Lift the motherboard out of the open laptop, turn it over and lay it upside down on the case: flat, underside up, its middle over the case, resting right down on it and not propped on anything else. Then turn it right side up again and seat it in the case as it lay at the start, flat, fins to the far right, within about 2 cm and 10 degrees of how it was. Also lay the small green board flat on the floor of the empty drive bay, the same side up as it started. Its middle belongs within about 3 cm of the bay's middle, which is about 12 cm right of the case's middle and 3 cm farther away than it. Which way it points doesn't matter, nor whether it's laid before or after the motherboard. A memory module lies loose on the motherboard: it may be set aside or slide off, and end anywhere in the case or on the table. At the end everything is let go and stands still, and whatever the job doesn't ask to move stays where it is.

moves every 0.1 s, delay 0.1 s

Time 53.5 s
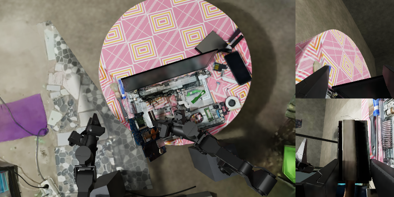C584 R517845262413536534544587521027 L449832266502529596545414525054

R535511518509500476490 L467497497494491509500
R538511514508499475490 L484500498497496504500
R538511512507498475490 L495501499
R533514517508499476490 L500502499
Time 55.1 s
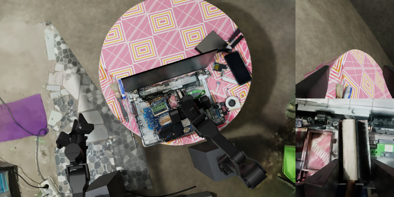C584 R550869285476580555592500540027 L437831266489535593550421536054

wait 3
R500502500
R500504500
R500505500
R500506500
R500505499
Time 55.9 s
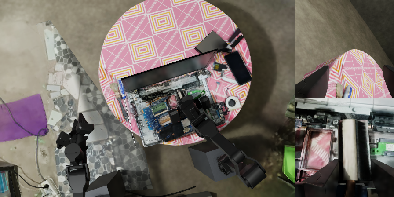C584 R550870285476580555592500540027 L438831266489535593550421536054

R500504499
R500504500
R500505500
R500506499
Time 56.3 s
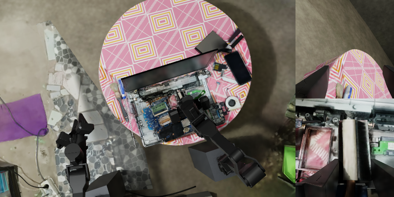C584 R550872285476580555592501540027 L438831266489535593550421536054

R500504500
R501504499
R500500500
hold
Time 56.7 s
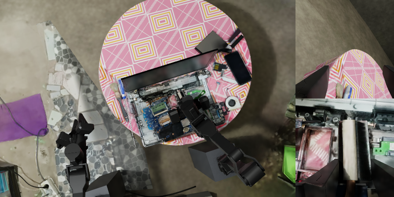C584 R550872285475580555592501540027 L438831266489535593550421536054

hold
hold
R501501500500500500520
R500500500500500500520
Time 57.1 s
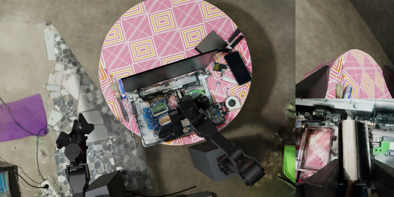C584 R550872285476580555592501540028 L438831265489535593550421536054

R500500500500500500519
hold
R501496499
R501492498
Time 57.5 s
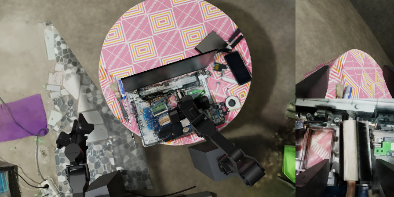C584 R549872285475580555592501540047 L438831265489535593550421536054

R502479495
R503468492
R504459488
R505457485
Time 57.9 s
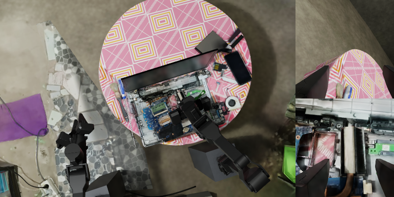C584 R550863282475580555592501540047 L438831265489535593550421536054

R505465487
R504476491
R502489496
R500496499
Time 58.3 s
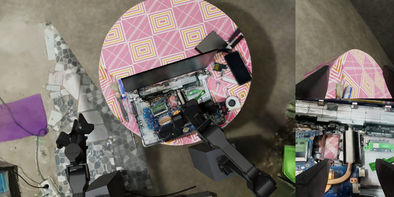C584 R552850278475580555592501540047 L438831265489535593550421536054

hold
hold
hold
hold
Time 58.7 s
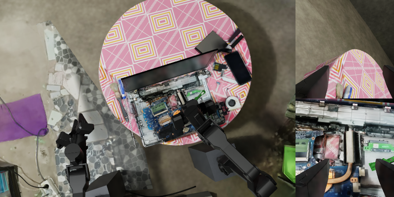C584 R552850278475580555592501540047 L438831265489535593550421536054

hold
hold
hold
hold
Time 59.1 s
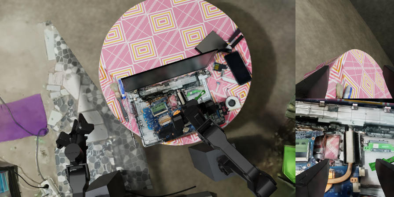C584 R552850278475580555592501540047 L438831265489535593550421536054

hold
hold
hold
hold
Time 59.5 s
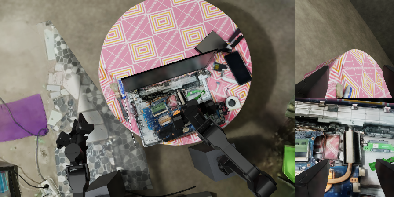C584 R552850278475580555592501540047 L438831265489535593550421536054

done
